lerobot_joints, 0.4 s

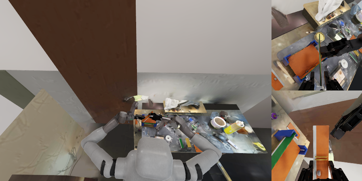R joints 44 57 -60 -103 -19 -19 23, 467 -51 186, 42 81 -42, 35 29 89, 35. L joints -50 49 53 -114 -110 49 24, 437 23 216, 34 -72 -61, -60 -66 45, 22. Camera -63 66 1197, 65 3 -76, 4 -100 -1
{"right_j1.pos": 44.3, "right_j2.pos": 57.2, "right_j3.pos": -60.4, "right_j4.pos": -103.4, "right_j5.pos": -19.1, "right_j6.pos": -19.2, "right_j7.pos": 22.9, "right_grip.pos": 50, "left_j1.pos": -49.9, "left_j2.pos": 49.1, "left_j3.pos": 52.7, "left_j4.pos": -113.5, "left_j5.pos": -110.5, "left_j6.pos": 49.0, "left_j7.pos": 23.6, "left_grip.pos": 31}

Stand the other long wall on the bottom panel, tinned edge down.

{"right_j1.pos": 44.4, "right_j2.pos": 57.0, "right_j3.pos": -60.3, "right_j4.pos": -103.4, "right_j5.pos": -19.3, "right_j6.pos": -19.4, "right_j7.pos": 22.9, "right_grip.pos": 0, "left_j1.pos": -50.0, "left_j2.pos": 49.1, "left_j3.pos": 52.8, "left_j4.pos": -113.5, "left_j5.pos": -110.5, "left_j6.pos": 49.0, "left_j7.pos": 23.5, "left_grip.pos": 32}
